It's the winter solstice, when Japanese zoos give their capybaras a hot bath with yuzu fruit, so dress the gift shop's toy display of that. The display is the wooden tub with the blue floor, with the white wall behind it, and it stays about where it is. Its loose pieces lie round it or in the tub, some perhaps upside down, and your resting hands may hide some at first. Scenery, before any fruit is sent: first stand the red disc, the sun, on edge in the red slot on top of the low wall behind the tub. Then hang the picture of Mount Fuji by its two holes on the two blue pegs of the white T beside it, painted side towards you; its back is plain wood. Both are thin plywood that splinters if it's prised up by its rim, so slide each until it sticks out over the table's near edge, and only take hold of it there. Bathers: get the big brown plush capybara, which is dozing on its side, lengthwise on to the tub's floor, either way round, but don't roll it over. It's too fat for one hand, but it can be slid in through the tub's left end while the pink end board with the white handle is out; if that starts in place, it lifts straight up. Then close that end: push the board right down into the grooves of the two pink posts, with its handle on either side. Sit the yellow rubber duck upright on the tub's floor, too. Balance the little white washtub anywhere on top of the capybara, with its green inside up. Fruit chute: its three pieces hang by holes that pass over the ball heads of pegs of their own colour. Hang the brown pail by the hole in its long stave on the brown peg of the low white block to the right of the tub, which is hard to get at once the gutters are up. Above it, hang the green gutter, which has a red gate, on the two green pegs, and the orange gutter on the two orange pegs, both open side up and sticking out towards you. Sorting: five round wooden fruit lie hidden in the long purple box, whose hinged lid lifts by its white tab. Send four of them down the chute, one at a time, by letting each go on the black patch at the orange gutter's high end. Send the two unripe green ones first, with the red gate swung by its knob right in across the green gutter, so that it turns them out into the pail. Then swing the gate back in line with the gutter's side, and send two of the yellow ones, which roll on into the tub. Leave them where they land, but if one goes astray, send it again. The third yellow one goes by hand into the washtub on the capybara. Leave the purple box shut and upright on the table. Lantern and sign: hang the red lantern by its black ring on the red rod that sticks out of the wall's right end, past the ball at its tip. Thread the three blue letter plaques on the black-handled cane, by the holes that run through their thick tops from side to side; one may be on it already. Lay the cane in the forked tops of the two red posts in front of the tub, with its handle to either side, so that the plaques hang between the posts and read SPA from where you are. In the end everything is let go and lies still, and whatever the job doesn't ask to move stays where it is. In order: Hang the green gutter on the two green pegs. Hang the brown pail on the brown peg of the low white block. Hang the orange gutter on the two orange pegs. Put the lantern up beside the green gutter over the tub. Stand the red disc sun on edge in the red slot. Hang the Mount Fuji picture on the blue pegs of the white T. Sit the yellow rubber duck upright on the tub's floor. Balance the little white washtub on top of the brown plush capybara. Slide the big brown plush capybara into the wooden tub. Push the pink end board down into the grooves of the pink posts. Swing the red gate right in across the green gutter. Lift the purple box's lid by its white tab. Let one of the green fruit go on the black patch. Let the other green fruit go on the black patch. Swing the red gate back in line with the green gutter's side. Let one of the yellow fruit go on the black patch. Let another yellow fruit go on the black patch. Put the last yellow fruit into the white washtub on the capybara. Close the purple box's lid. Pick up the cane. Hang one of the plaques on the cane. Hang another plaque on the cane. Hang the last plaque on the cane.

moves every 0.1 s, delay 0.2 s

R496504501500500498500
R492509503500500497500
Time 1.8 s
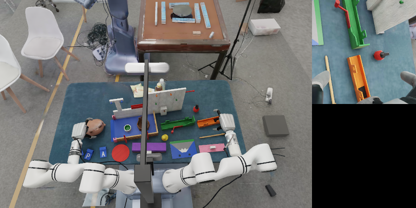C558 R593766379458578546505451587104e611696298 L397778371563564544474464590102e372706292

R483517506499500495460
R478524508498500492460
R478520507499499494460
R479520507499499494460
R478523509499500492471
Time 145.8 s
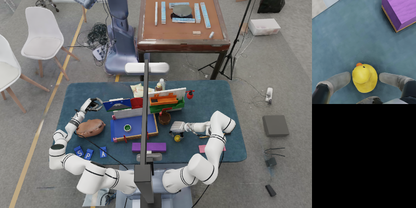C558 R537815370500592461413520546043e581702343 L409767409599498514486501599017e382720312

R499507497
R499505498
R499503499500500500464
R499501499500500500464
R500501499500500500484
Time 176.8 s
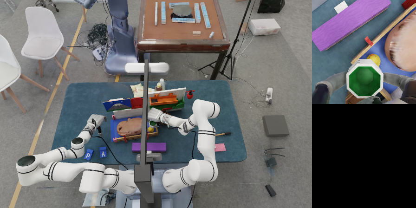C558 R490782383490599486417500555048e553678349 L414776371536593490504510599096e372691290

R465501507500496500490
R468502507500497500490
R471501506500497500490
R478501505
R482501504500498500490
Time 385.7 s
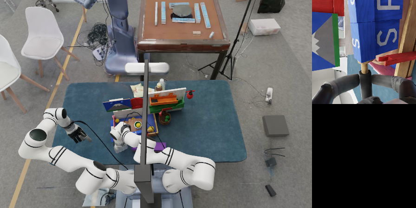C558 R441790363481542589512591459015e488691311 L397772349583549475460585533051e384670310

R499505505502497501490
R499506505503497500490
R500504503
R500501502
R499499502
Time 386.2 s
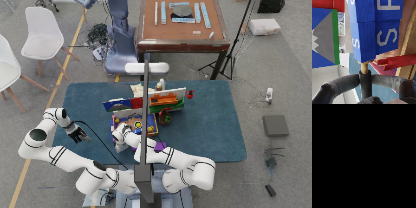C558 R440792365477539589514592463015e488692312 L397772349583549475460585533051e384670310

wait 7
R500498500
R500496500
R499493500501502501490
R499490500502503501490
R499491500502503501490
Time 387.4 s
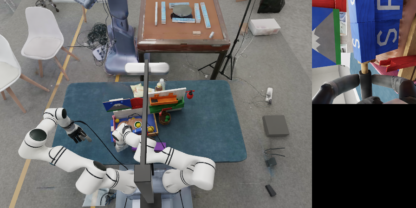C558 R440791366477538590513593464015e488691311 L397772349583549475460585533052e384670310

R499494500503504501490
R500498500503505501490
R500500499503505501490
R502501499503505500490
R501501499504505500490
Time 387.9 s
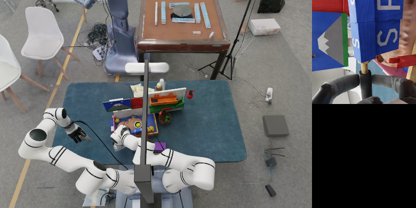C558 R440788366484532593508595469015e487690307 L397772349583549475460585533052e384670310

R500501499503505501490
R499501499503504501490
hold
Re501498503
Re502497505
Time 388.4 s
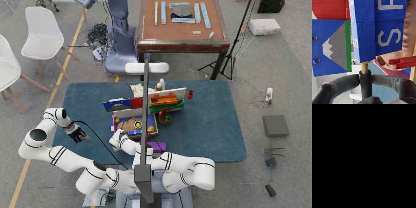C558 R440788366490528596505596473015e486692304 L397772349583549475460585533052e384670310

hold
hold
hold
hold
hold
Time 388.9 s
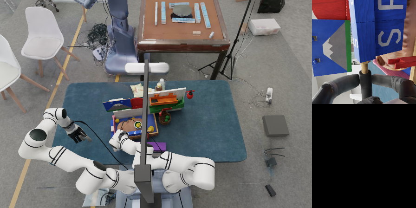C558 R440788366490527596505596473015e486691304 L397772349583549475460585533052e384670310

hold
hold
hold
R500501500
R500502500
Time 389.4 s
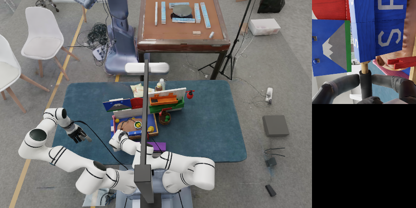C558 R440788366490527596505596473015e486692304 L397772349583549475460585533052e384670310

R500505500500499500490
R500507500
R500506500500498500490
R500506501
R501507501
R501507501500499499490
R500506501
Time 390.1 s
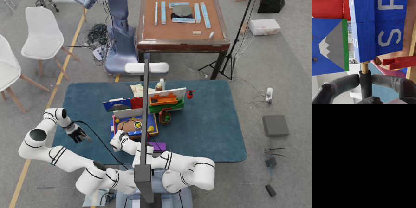C558 R440792366488528595505596473015e486694305 L397772349583549475460585533052e384670310

R500507501
R501507500
R502507500
R501507500
R501506500
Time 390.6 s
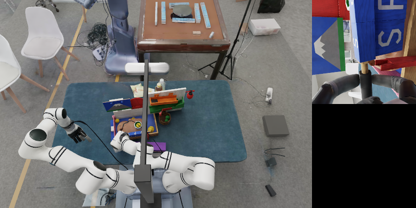C558 R439795366488528595506596473015e486696306 L397772349583549475460585533052e384670310

R501506500
R501507501
R501507501
R500507501
R500507500
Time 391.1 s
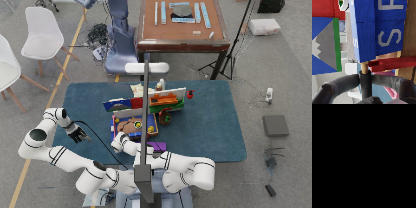C558 R440797366488528595506596473015e486699306 L397772349583549475460585533052e384670310

R501506500
R501506500
R501507501
R502505500
R502502501
